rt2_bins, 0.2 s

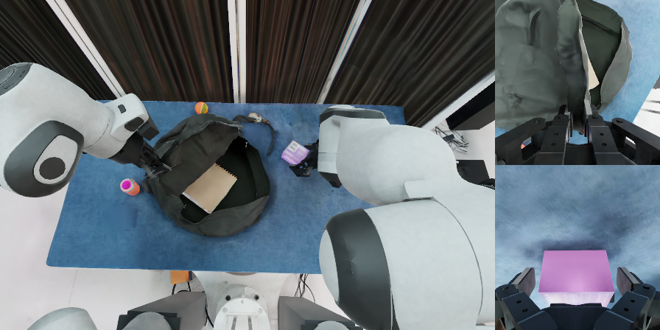R 555 -171 25, 36 48 -80, -81 59 -1, 85. L 412 203 257, 1 -34 -94, -80 -57 20, 11. Camera 194 -4 848, 37 1 -93, 5 -100 1

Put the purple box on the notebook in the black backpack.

0 128 128 128 128 128 127 121 128 128 128 128 128 128 255
